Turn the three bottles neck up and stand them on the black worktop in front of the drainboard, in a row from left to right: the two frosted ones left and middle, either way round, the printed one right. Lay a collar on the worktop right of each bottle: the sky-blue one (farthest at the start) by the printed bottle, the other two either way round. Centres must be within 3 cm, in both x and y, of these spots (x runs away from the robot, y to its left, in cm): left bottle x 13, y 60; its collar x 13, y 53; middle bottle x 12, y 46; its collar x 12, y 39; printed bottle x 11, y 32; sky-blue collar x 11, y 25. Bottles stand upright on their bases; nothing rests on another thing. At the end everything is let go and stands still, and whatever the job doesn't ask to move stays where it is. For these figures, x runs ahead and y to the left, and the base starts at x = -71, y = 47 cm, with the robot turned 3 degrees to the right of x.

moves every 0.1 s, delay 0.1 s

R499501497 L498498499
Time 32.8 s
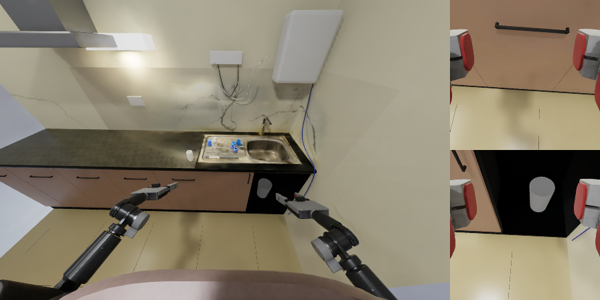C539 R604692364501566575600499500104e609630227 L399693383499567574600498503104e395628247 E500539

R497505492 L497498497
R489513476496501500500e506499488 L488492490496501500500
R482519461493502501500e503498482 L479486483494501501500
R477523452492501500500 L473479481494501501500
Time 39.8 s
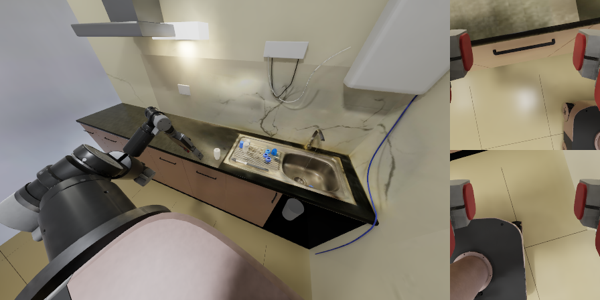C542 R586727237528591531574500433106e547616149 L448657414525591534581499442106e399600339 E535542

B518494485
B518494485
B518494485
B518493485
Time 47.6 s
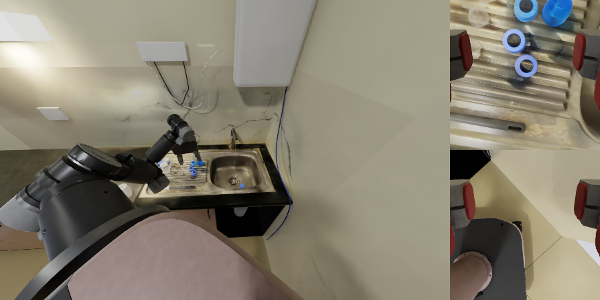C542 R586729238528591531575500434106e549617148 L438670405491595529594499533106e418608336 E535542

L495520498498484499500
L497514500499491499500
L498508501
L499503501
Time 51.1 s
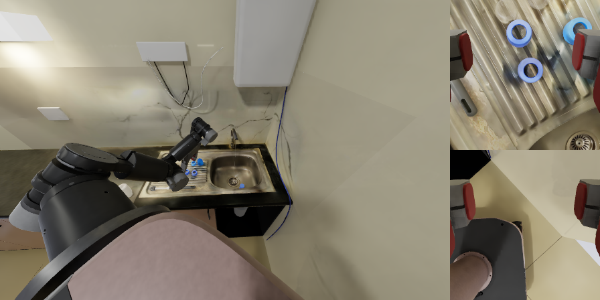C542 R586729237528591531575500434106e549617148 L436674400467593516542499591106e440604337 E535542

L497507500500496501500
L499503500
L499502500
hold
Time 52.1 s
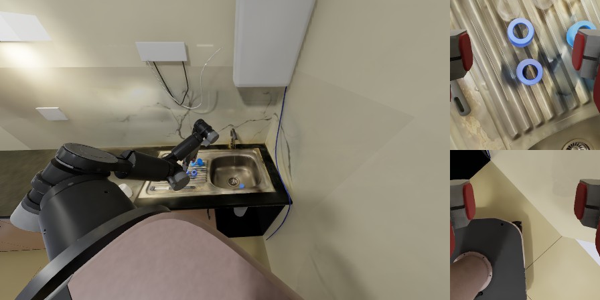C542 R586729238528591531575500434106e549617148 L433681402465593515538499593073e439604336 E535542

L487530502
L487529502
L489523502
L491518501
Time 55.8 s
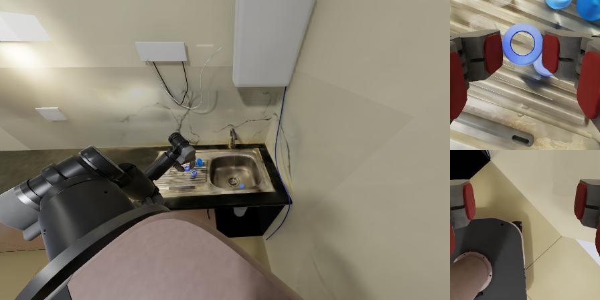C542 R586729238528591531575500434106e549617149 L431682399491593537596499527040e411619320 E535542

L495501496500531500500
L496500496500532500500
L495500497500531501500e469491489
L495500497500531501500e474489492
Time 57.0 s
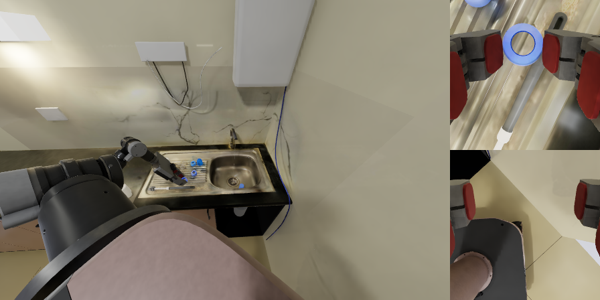C542 R586728238528591532575500434106e549617149 L429686366536592511530500404040e375607301 E535542

L497507443500531500500
L497511449499530500500
L497513457500529501500
L497513473500520501500e500501498
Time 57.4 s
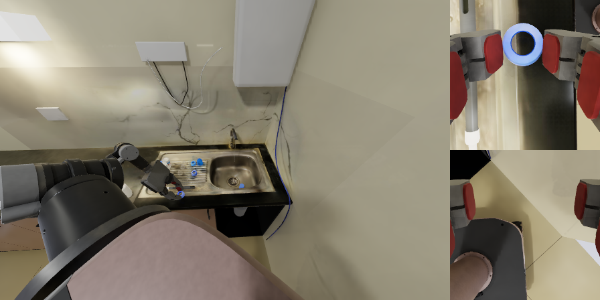C542 R586728238528591532575500434106e549617149 L428690348538593497490500400040e372606296 E535542

L499513488499511500500e503504502
L501507497500505499540
L500503498500501500540
L500501499500501500539
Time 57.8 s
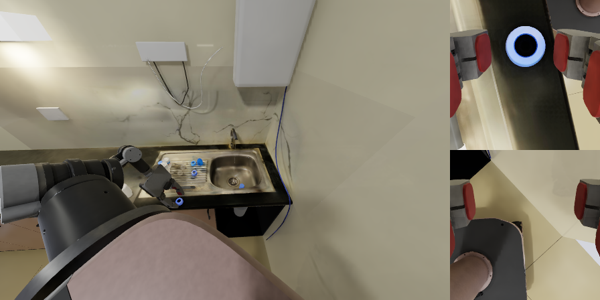C542 R586728238528591532575500434106e549617149 L427694344537593492480499402080e372606296 E535542

L501500499501501500527
L500500500501501500509
hold
hold
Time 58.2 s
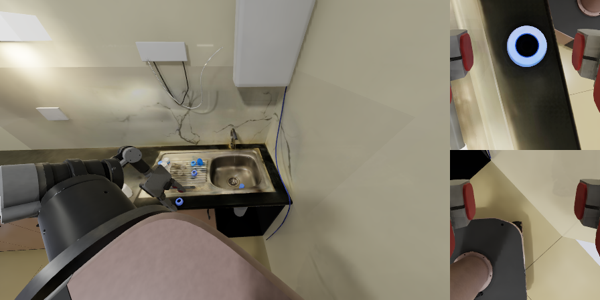C542 R586728238528591532575500434106e549617149 L427694344537592492480500402106e372606296 E535542

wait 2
L500497500
L499495500
L497484504500498500500
L495473508
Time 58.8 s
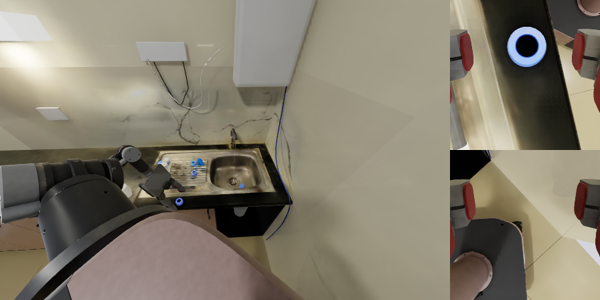C542 R586728238528591532575500434106e549617149 L426689345537592492481499402106e372605299 E535542

L496476527500493501500
L498482543500487501500
L499486552501485500500
L500490557501484500500
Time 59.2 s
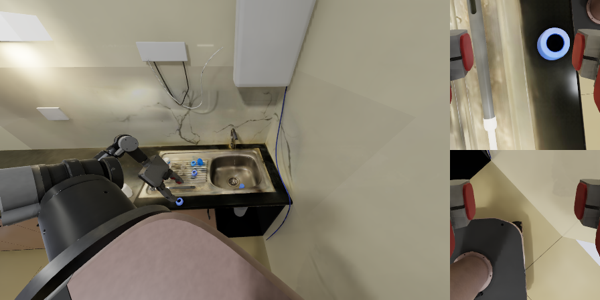C542 R586729238528591532575500434106e549617148 L426682363538593499500499400106e373601309 E535542

L501491559500484500500
L501491558500484500500
L500491557500483501500e511489532
L500491557500482501500
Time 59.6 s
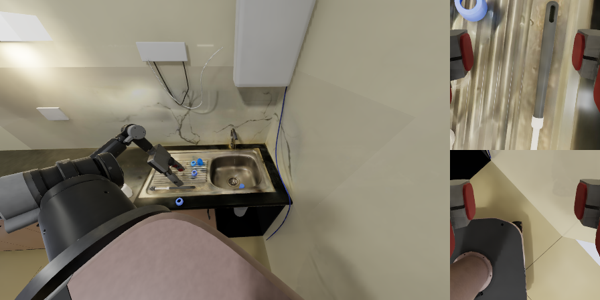C542 R586729238528591531575500434106e549617148 L426678388536593509526499404106e376596322 E535542

L500490558501482500500
L498489557501482500500
L498491553500481500500
L500492551500480500500
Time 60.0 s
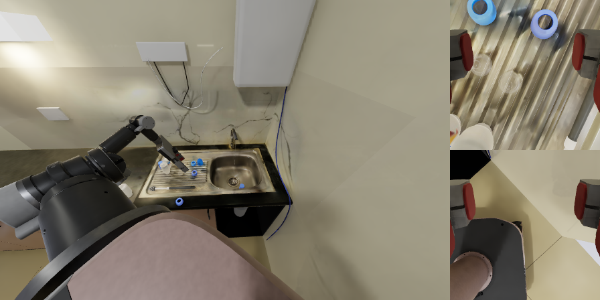C542 R586729238528591531575500434106e549617148 L426675409532593518550499413106e381591333 E535542

L503501534500487501500
L505508521500494500500
L504508510
L502503503
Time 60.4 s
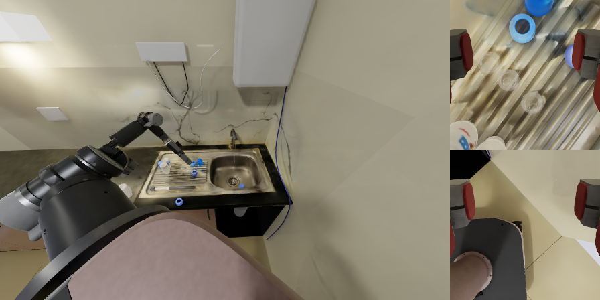C542 R586729237528591531575500434106e549617148 L427676420529593522562499421106e386587339 E535542

hold
hold
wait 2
L501502501
L502505501
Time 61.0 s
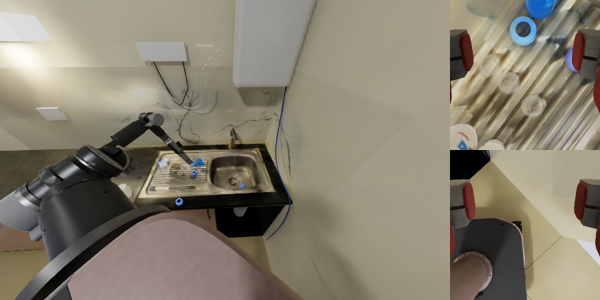C542 R586729238528591531575500434106e549617148 L427677420529593522562499421106e387588340 E535542

L505515503500500501466
L508525506500499501466
L510529507
L511529507
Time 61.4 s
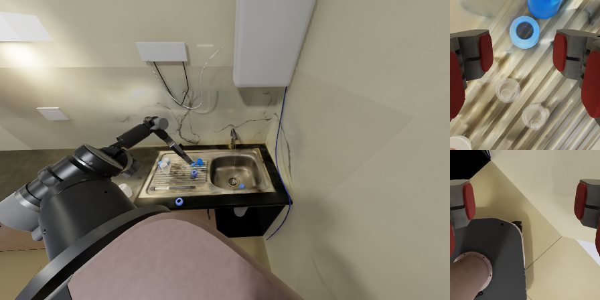C542 R586729238528591531575500434106e549617148 L430688423528593522562500422073e391590342 E535542

L508524505
L507517503
L505513503
L504511503
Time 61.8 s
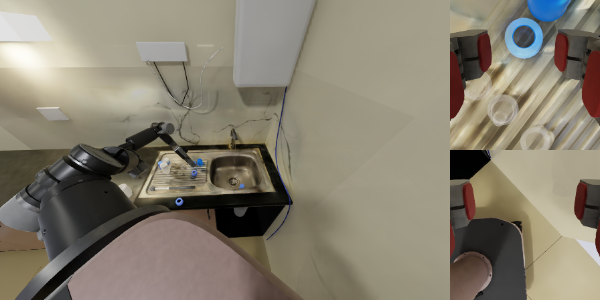C542 R586729237528591531575500434106e549617148 L433695425528593522562499422073e396591343 E535542

L503507502
L502503500
hold
L500501501
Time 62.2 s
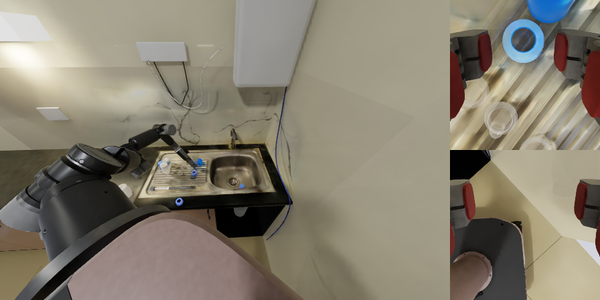C542 R586729237528591531575500434106e549617148 L433697425529593522562499422072e398592344 E535542

L500501501500500500469
L500500500500500500469
hold
hold
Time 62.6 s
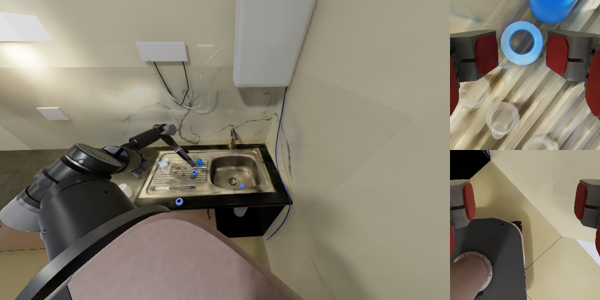C542 R586729237528591531575500434106e549617148 L433697426528593522562500422038e398591344 E535542

hold
hold
hold
L498493498
L496485496
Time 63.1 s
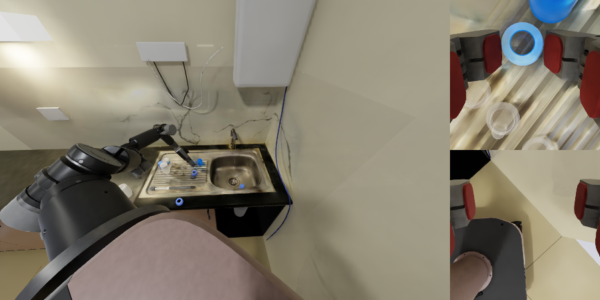C542 R586729237528591531575500434106e549617148 L434695425529593522562500421041e396591343 E535542

L492475494
L489468493
L490474494
L493481496
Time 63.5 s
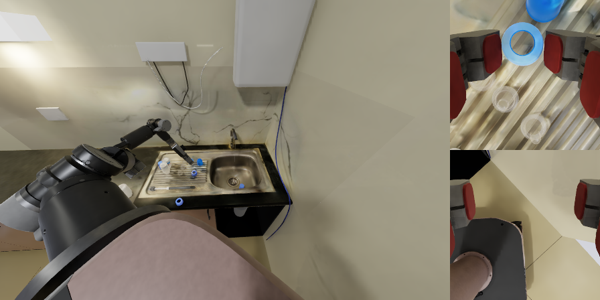C542 R586729238528591531575500434106e549617148 L429684422528593522562500422041e390590341 E535542

L496490498
L498498500
hold
hold
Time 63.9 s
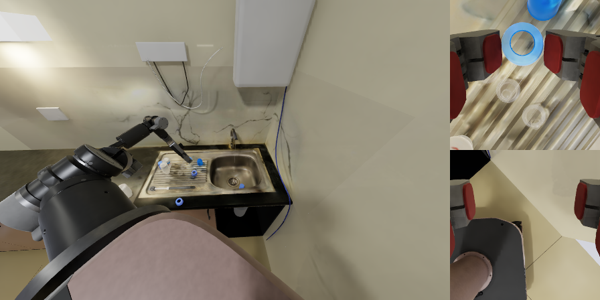C542 R586729238528591531575500434106e549617148 L429682422528593522562500421041e388589340 E535542

hold
L502500497500502500500
L503500494500504500500
L511503476500512500500
L519505461500520500500
L522507451500524500500
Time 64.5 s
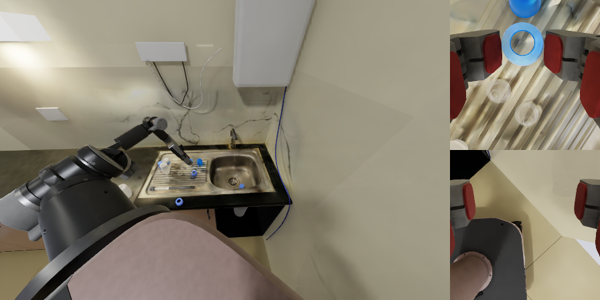C542 R586729238528591531575500434106e549617148 L434683412532593517547500412041e386591337 E535542

L526507444500527499500
L526507442500528500500
L525507444500528500500
L527508443499529500500
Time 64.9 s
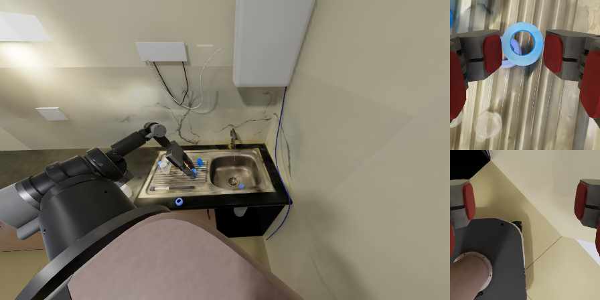C542 R586729238528591531575500434106e549617148 L446686386537593501501501400041e383595332 E535542

L527507444500528500500
L527507444500528500500
L527508443499527500500
L526509446499523500500
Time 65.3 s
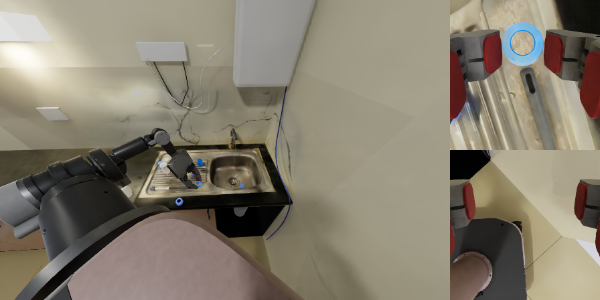C542 R586729238528591531575500434106e549617148 L457689361534593485461500408041e384598331 E535542

L523510449500518500500
L516511464500511500500
L509512478499505500500
L504507490499502500540
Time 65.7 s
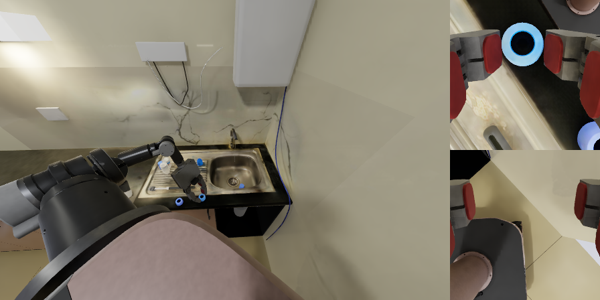C542 R586729238528591531575500434106e549617148 L463694348531593480447500415054e386601330 E535542

L501503497500501500540
L500501500500500500539e501505496
L500501500500500500527e501504497
L502500500500500499509
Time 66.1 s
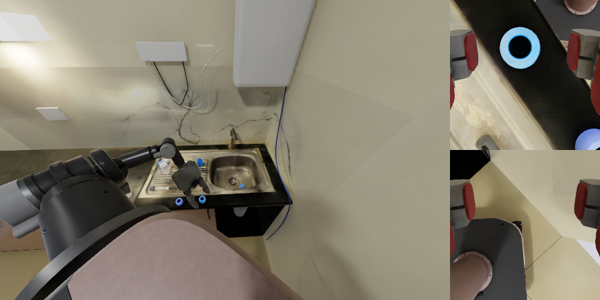C542 R586729238528591531575500434106e549617148 L464694347531593480447499415106e386602329 E535542

hold
hold
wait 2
L499497500
L499494501
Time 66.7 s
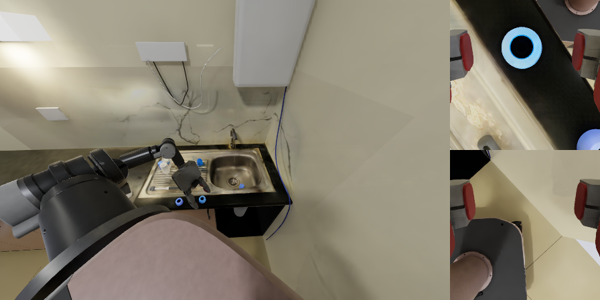C542 R586729238528591531575500434106e549617148 L464694347531593480447499415106e386601330 E535542

L495482507501498500500
L490471511501496501500
L481473528501490502500
L474479543501483502500
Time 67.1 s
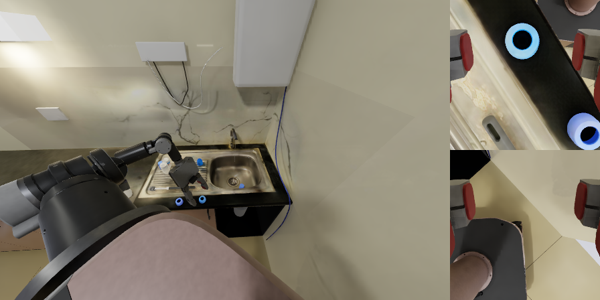C542 R586729238528591531575500434106e549617148 L459685352532593483453499412106e384598331 E535542

L471482550501479502500
L470485552502478503500
L469485553501477503500
L469485554501475503500
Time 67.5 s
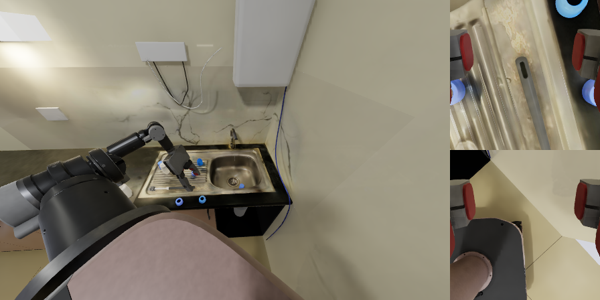C542 R586729238528591531575500434106e549617148 L444677377531595496490499400106e381592333 E535542

L472487553501473502500
L473489553500471502500
L482498540500478501500
L490506527500486501500e508503505
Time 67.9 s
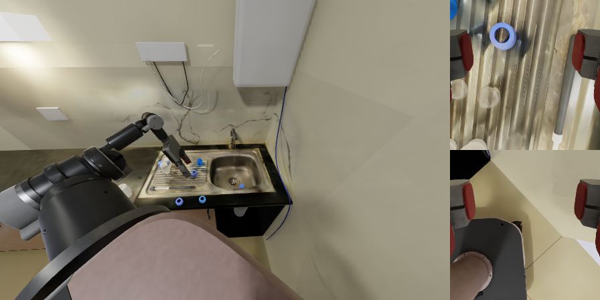C542 R586729238528591531575500434106e549617148 L435674396528596507524500403106e382589336 E535542

L496507513500492501500
L502505504
L501503501
hold
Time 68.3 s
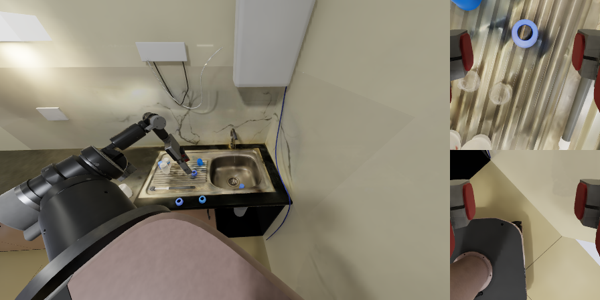C542 R586729238528591531575500434106e549617148 L434676399526596509531500405106e384589337 E535542

hold
hold
L501503500
L502505500
L505515501500500499466
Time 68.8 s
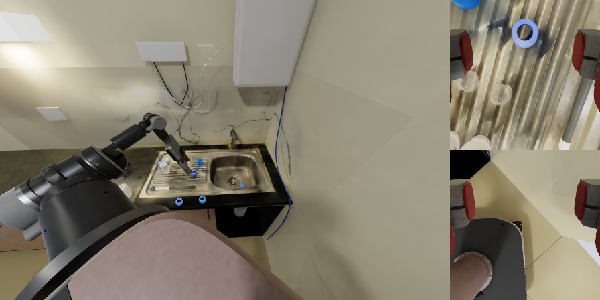C542 R586729238528591531575500434106e549617148 L435677399527596509531500405106e385590337 E535542

L508526502500500499466
L509530501
L509531501
L507524501
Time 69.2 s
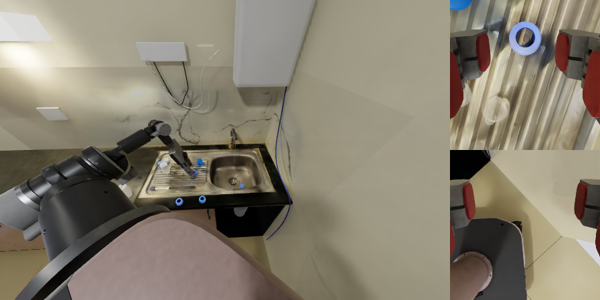C542 R586729238528591531575500434106e549617148 L438690400527596509531500405072e387594337 E535542

L506518501
L505514501
L504511500
L502506500
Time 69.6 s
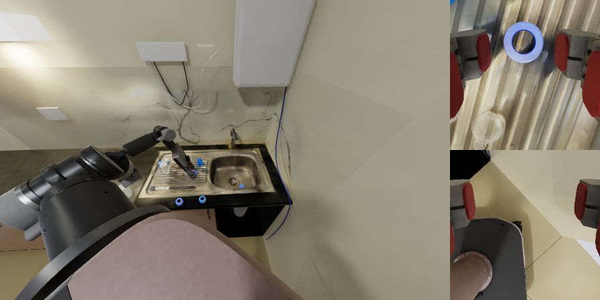C542 R586729238528591531575500434106e549617148 L440696401527596508531499405073e390597337 E535542

L501503500
hold
L501501501
L500501501500500500469
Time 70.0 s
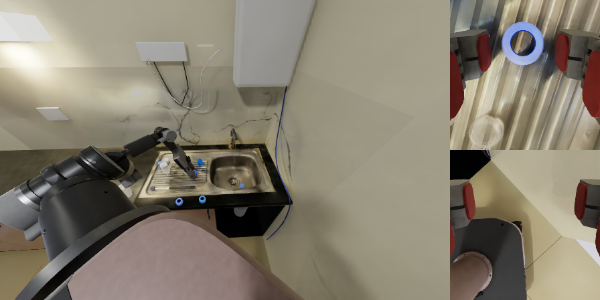C542 R586729238528591531575500434106e549617148 L440697401527596508532499405071e391597337 E535542

L500500500500500500469
hold
hold
hold
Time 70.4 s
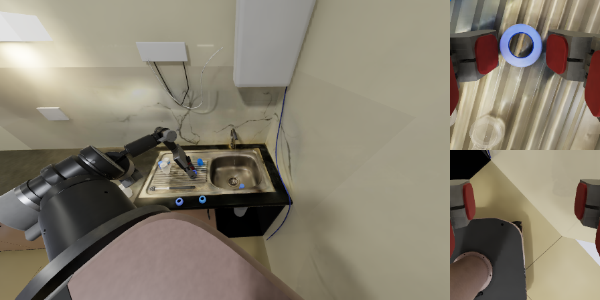C542 R586729238528591531575500434106e549617148 L440697401527596508531499405042e391597337 E535542

hold
hold
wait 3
L500493500
L499485500
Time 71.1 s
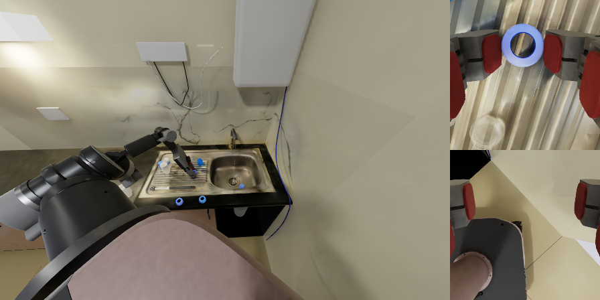C542 R586729238528591531575500434106e549617148 L440695401527596508531499405040e390596337 E535542

L498475500
L497468500
L498473501
L499480501
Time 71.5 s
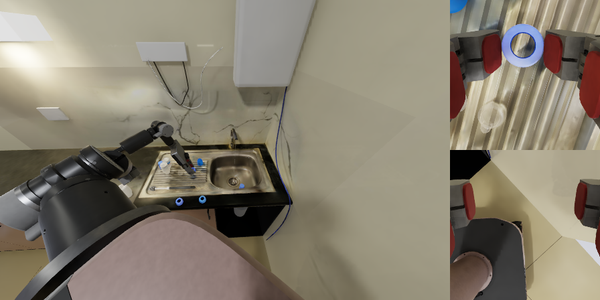C542 R586729238528591531575500434106e549617148 L439684400527596508531499405040e388593338 E535542

L499490501
L500497501
hold
hold
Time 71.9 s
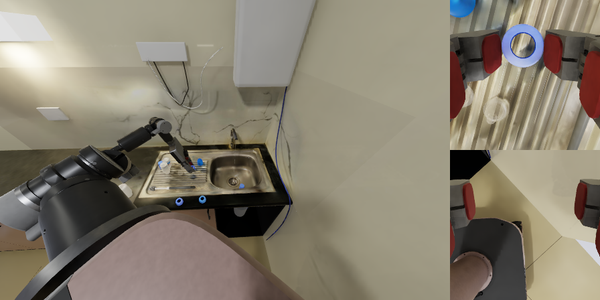C542 R586729238528591531575500434106e548617148 L439682400527596509531500405040e386593337 E535542

L498501497
L496501495
L484503480
L475505467
L466507457
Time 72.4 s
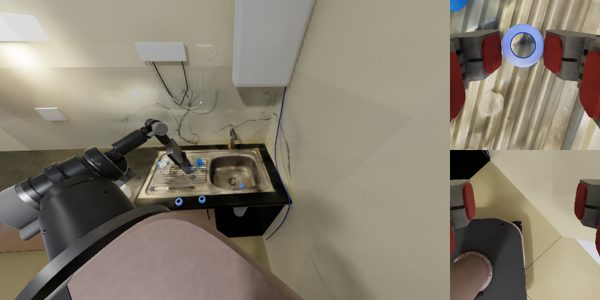C542 R586729238528591531575500434106e549617149 L431683391527596509531500405040e380596327 E535542

L463508452
L461508451
L461508450
L463507452
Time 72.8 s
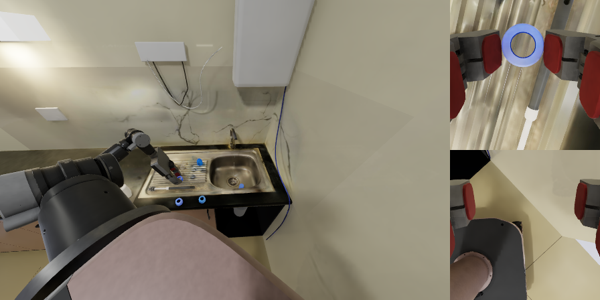C542 R586728238528591532575500434106e549617149 L417686373527596509531500405040e374602309 E535542

L463507451
L462507451
L462507451
L468510458
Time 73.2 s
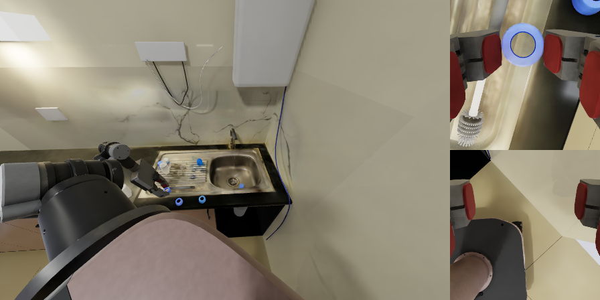C542 R586728238528591532575500434106e549617149 L400689350527596509531500405040e372605285 E535542

L473513465
L484513479e508504480
L493512490e508506492
L499507497500500500540
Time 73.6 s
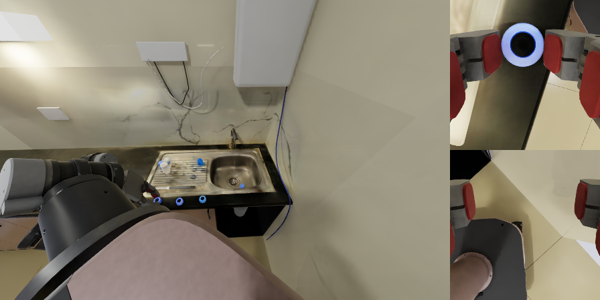C542 R586728238528591532575500434106e549617149 L393694342527596509531500405054e374606275 E535542

L500503500500500500540
L501501501500500500539
L501500500500500500527
L501500500500500500509
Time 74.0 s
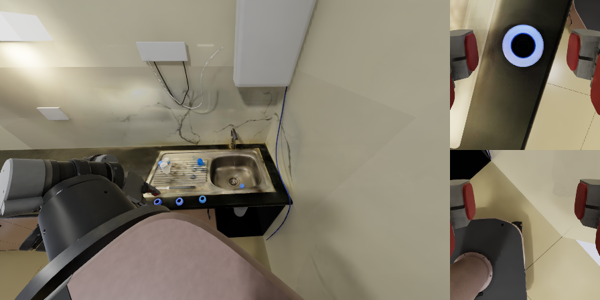C542 R586728238528591532575500434106e549617149 L394695342527596508532500405106e374606275 E535542

hold
hold
L500497500
L499494500
L497483501500498499500
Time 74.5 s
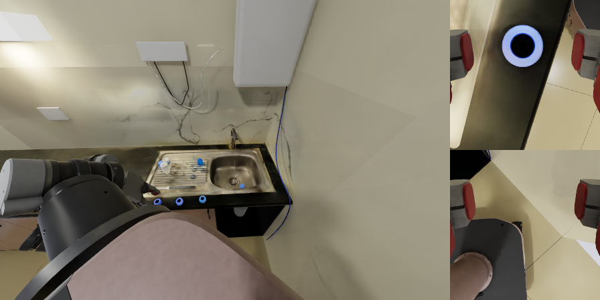C542 R586728238528591532575500434106e549617149 L394694342527596509532500405106e374606275 E535542

L496472502501496498500
L495472507503488494500
L495475512505479490500
L493478515508474489500
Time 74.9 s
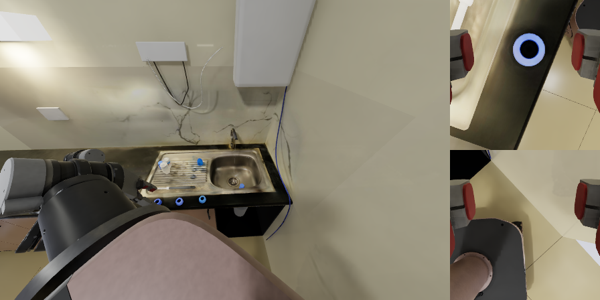C542 R586728238528591532575500434106e549617149 L392682345533593518548500412106e376606271 E535542

L494481516510472489500
L493478520511474489500
L493474523512478489500
L492469527514481490500e526513492
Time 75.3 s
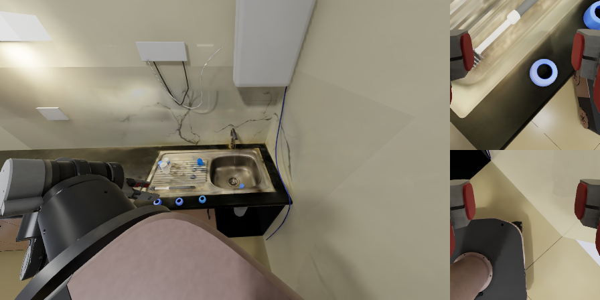C542 R586728238528591532575500434106e549617149 L389671354536579549579502439106e387610262 E535542

L491467530515483490500e525514497
L491466531516484490500
L492468529516486491500
L493471526517489493500
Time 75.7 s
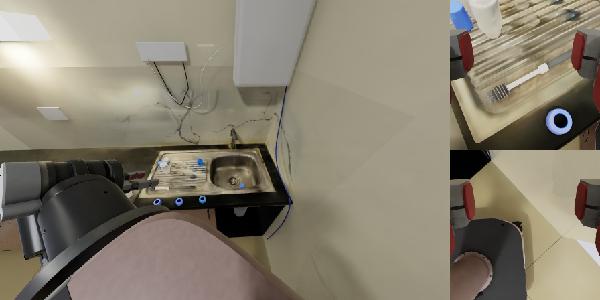C542 R586728238528591532575500434106e549617149 L385657367532559574591502459106e398616260 E535542

L493472524518490493500
L494473523518490493500
L494472524519490493500
L495477521517492495500
